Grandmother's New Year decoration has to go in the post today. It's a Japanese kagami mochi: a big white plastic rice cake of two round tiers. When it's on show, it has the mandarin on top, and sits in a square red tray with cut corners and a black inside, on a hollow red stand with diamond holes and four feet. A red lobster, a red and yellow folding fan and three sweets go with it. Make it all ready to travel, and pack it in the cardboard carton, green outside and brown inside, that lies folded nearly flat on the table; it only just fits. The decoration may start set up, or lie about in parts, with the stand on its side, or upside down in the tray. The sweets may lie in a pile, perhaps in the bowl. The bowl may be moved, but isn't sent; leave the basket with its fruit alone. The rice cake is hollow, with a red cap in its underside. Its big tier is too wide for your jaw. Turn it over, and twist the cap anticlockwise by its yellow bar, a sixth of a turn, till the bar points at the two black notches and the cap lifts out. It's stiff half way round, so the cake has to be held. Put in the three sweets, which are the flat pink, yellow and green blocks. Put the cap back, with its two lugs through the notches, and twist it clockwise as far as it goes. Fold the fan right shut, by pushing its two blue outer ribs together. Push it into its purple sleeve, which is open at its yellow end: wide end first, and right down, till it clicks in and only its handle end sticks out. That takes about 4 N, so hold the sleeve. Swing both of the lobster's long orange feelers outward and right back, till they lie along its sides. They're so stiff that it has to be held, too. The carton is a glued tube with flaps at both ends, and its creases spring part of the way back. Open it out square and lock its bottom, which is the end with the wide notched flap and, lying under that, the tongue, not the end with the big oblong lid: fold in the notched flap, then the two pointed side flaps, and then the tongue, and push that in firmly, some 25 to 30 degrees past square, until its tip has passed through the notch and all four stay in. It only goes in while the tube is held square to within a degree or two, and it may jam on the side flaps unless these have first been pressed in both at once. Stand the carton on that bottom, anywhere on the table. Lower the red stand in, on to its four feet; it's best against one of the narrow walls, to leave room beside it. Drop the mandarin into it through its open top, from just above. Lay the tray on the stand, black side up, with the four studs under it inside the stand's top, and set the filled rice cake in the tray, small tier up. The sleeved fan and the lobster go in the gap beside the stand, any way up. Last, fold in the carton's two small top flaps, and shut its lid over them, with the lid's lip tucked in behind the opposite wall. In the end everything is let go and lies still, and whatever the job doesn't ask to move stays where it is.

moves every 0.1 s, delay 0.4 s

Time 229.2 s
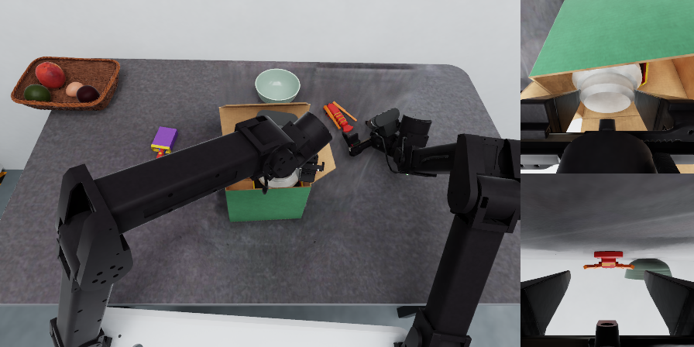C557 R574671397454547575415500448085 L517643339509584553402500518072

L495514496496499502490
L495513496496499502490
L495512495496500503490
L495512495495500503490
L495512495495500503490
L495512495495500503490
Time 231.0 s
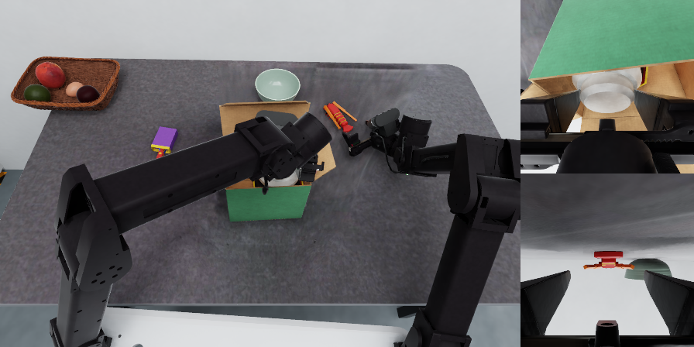C557 R574671397454547575415500448085 L517643339509584554401501516072

L496511495496501503490
L496511495496501502490
L497507494496500502490
L497503492496501503490
L497500492496501503490
L496498492496500502490
L496499493497500502490
L496500494
L500496501
L500496502
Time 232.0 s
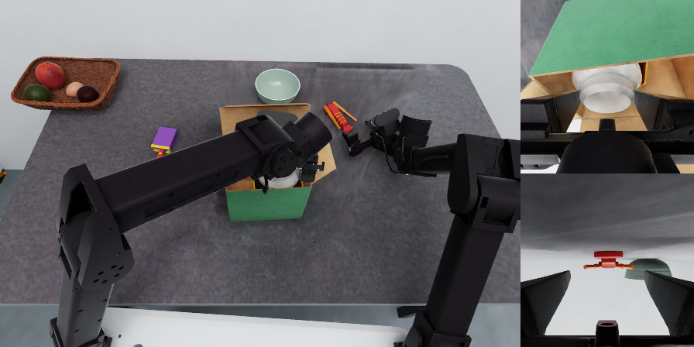C557 R574671397454547575415500448085 L516643339509585552401500517072

L500498502
L500500502
L500500502
L501501502
L501501502
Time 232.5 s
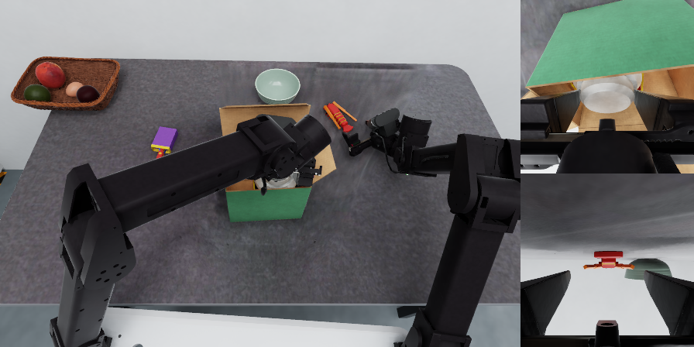C557 R574671397454547575415500448085 L515645337507587548401499516072

hold
hold
hold
L500501501502500500514
L500501501501500501512
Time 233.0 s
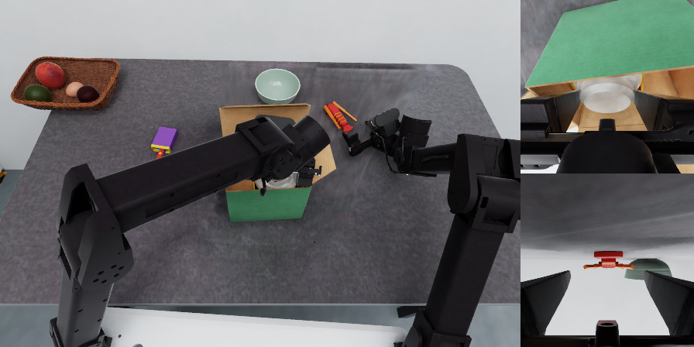C557 R574671397454547575415500448085 L515646337508587549401500516072

L500501500500500501510
L499500497
L498500497
L499500497
L499488497500501500500
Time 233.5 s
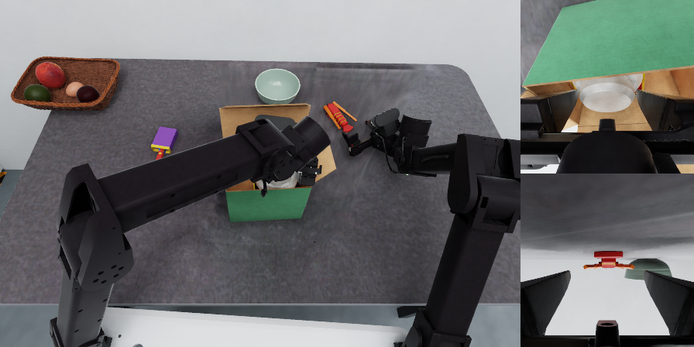C557 R574671397454547575415500448085 L516646338507586551401500515082

L499476497501501500500
L500471499504500500500
L502468501507500499500
L492462505505499501500
L483455508501499503500
L466456510500498503500
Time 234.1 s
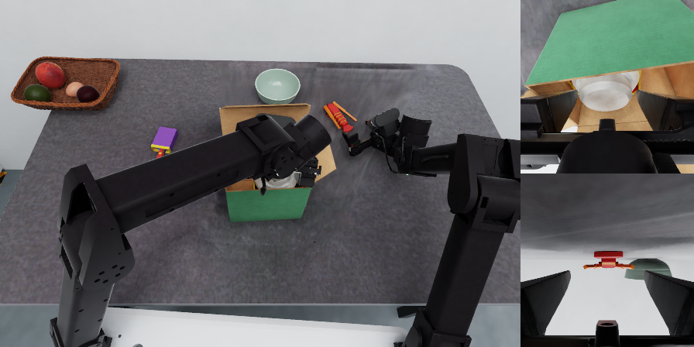C557 R574671397454547575415500448085 L515643336506587549401498516083

L454465508498498503500
L443469507498498500500
L436470508500498497500
L427483508504498495488
L424496510506499494488
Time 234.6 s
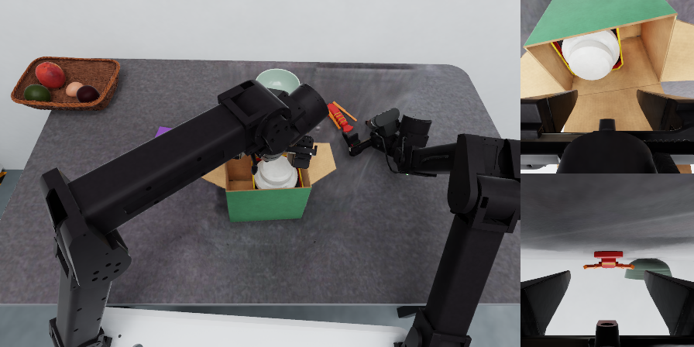C557 R574671397454547575415500448085 L507629338502587549401494515083

L428516516512500492484
L434531521517501492489
L445543524522502493485
L453545528526502495490
L462542529528503497492
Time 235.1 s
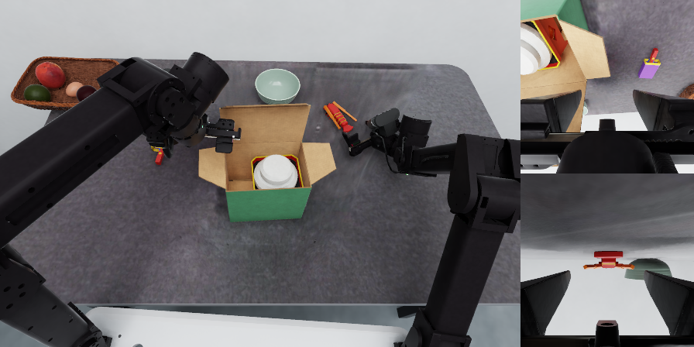C557 R574671397454547576415500448085 L471625339502589546401497510070

L467538529528502499500
L476530531526502500500
L482525532524502501500
L491518536520502501500
L496516537516501501500
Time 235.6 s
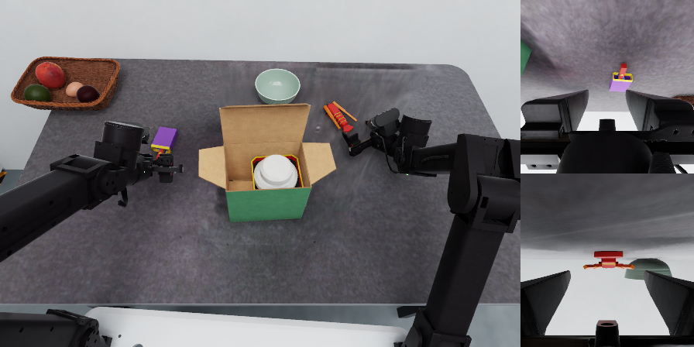C557 R574671397454547576415500448085 L444656344507576565401501510052

L500501528512501500500
L500488518509500500500
L500482512508500499500
L500485509506500500500
L500487508505500500500
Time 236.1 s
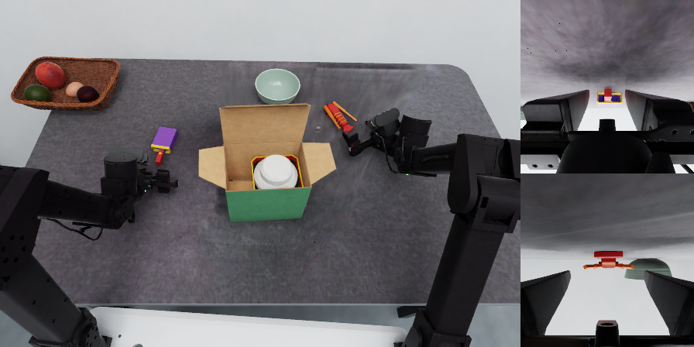C557 R574671397454547576415500448085 L437677354508563577401498512051

L500487507505500500500
L500490506505499500500
L500493504503499500500
L500497502
hold
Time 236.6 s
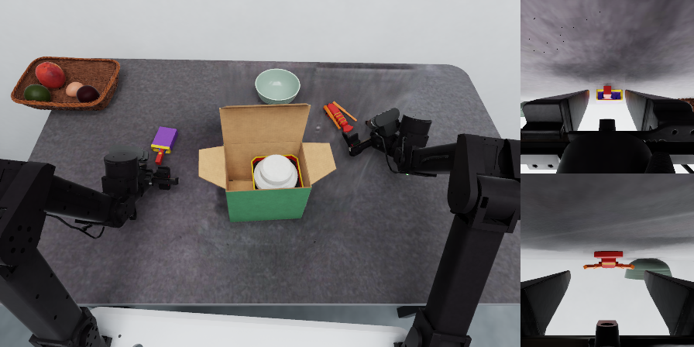C557 R574671397454547576415500448085 L437676357508560580401497512051

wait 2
R495506509 L501506509
R489512518 L501512518
R489515517 L501512517
R491514512 L501508512
R496509508 L500504508
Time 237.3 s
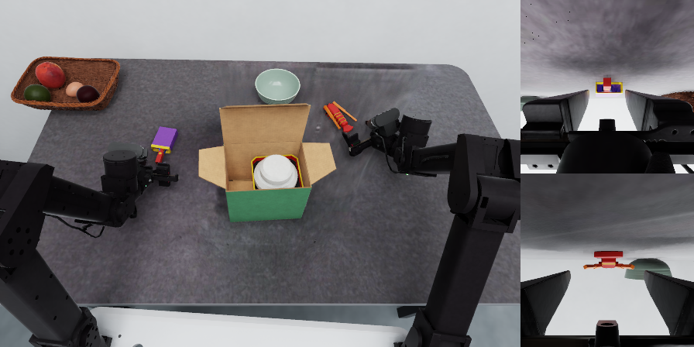C557 R574671398454546576415500448085 L437674359508557582401497512051

R499508504 L500504506
R499508501 L500503504
R500507500 L500501502
R500506499498501500460 L500500501500500500460
R500506499498501500460 L500501500500500500460
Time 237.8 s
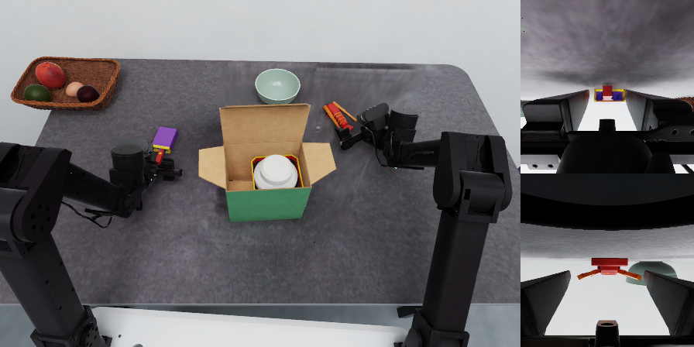C557 R570674405454546576415501448085 L438678365508557582401497512051

R500507499498500500460 L499501500500500500464
R500506499499500500460 L499501500500500499483
R500504498499500500460 L500501500500500499489
R500503499499500500467 L499501500500500500489
R500503499499500500467 L499501499500500500489
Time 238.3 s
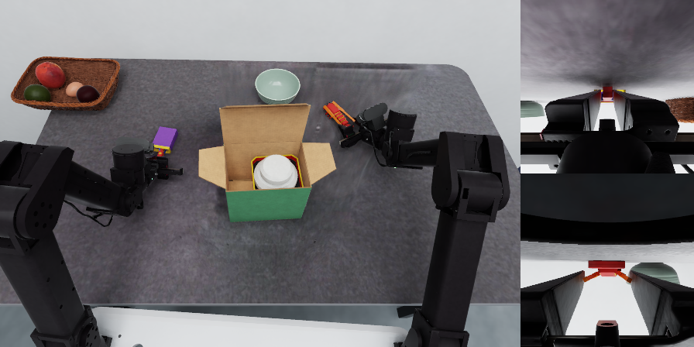C557 R570675405454546576415501448046 L438678365508557582401497512015

R500503499499500500467
R499484499501498496490 L501485502500504506490
R497466499502496491490 L503469504499508512490
R493453496506492481490 L505461505500514519490
R490443496511487473490 L507464504500518524490
R487445491513482467490 L507471500498521528490
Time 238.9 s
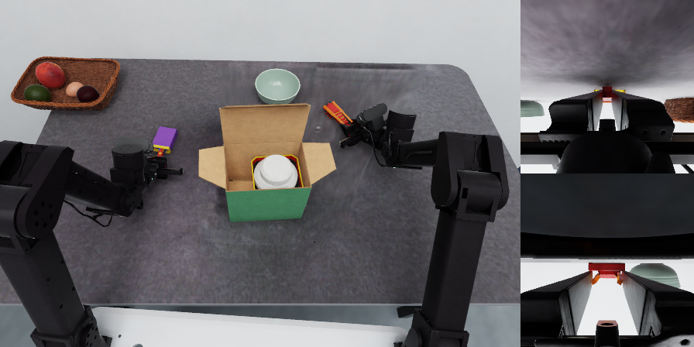C557 R570675405454547576415501448034 L438678365508557582401496512012

R487451485512480463490 L508472499498523531490
R488455479513477459490 L508470498499526534490
R488454475513474456490 L509468497499529536490
R488454470513470453490 L510466494499532539490
R489455465512467452490 L511465492499534540490
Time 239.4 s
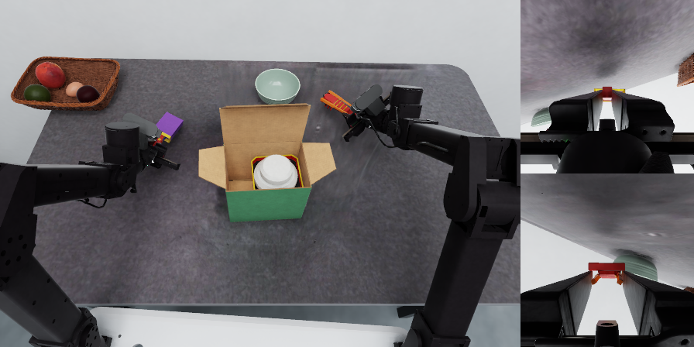C557 R565656401459556572431533435034 L438663367509561579413467535012

R492457460511465452490 L511465488499537542490
R494459457510464453490 L511465485498539543490
R497462455508463455490 L511465482498540542490
R498464454507463457490 L511465479499541542490
R501468454505466461490 L511466476499541540490
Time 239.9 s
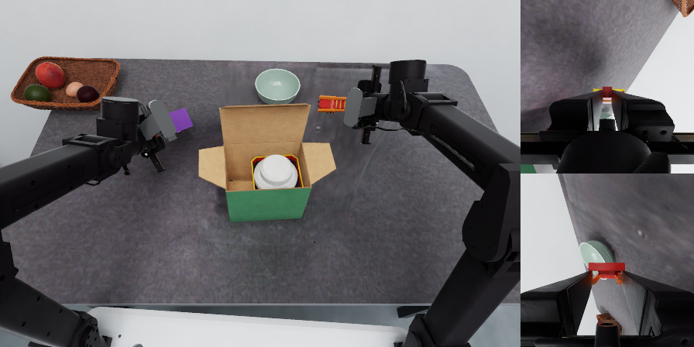C557 R557638387471569566503570429034 L440647365509567574469432566012

R503470455504467465490 L511466475499540539490
R505473458503470469490 L510468473498538536490
R506475460503472472490 L509470471498537534490
R506477462502475476490 L509472470498534530490
R507478464502477477490 L509473469499532528490
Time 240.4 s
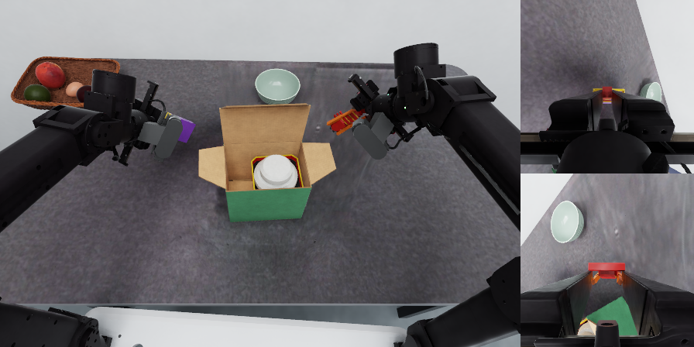C557 R556624364484578560579547460034 L443628359508573567555440559012

R504485478502485486490 L509474468499529525490
R502491491501493494490 L509474468499527523490
R501494498 L512474467499522519490
R501494499 L514474465499518515490
R501493499 L508485476499510509490
